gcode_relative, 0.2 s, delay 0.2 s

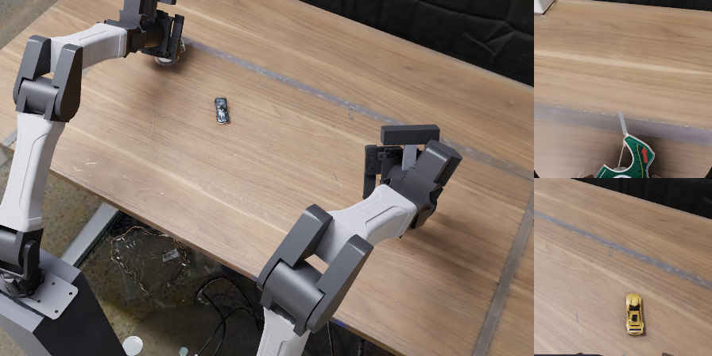R 466 -269 115, 73 44 -52, 52 -85 0, 74. L 623 356 22, 78 13 -62, 16 -99 0, 53. Camera -227 -387 1080, 50 27 -82, 48 -88 0

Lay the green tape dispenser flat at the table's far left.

T1 G91 G1 X0.0 Y0.0 Z0.0 A0.0 B0.0 C0.0 S73.7
T2 G91 G1 X0.0 Y0.0 Z0.0 A0.0 B0.0 C0.0 S70.4
